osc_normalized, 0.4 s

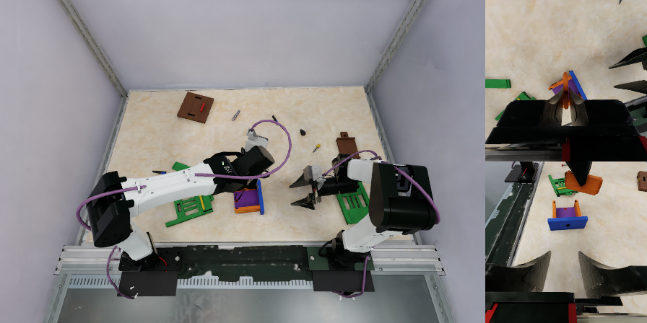R 199 -170 65, 0 96 -29, 100 0 0, 59. L 239 -25 131, 60 -24 -76, -37 -93 1, 10. Camera -108 -19 862, 48 3 -88, 0 -100 -3

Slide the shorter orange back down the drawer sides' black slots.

[-0.001, 0.003, 0.007, 0.008, -0.003, -0.002, -0.36, -0.151, 0.110, -0.116, 0.009, -0.006, 0.313, 1.00]
